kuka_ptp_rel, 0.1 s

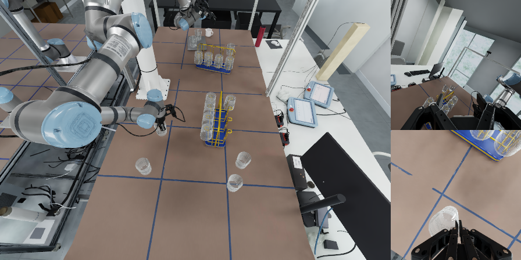R joints 16 -131 130 -42 103 49, 167 -515 122, -3 5 -100, 49 -87 -5, 6. L joints -42 -126 -118 -151 -103 -57, 439 -5 567, 36 -92 -16, -79 -39 48, 88. Camera 403 -1122 1004, -2 57 -82, 100 5 1

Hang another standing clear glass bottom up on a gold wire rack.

R: PTP_REL {A1 0.47, A2 1.00, A3 -0.69, A4 1.25, A5 0.31, A6 -0.71}
R: GRIP(0.0)
